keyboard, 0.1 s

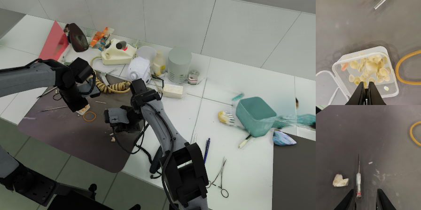R -161 685 273, -73 66 -17, -29 -7 96, 23. L -331 684 371, -17 98 8, 61 17 -78, 6. Camera 720, 0 88 48, 100 0 0

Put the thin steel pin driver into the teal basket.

R> d2 w2 x1 L> x4
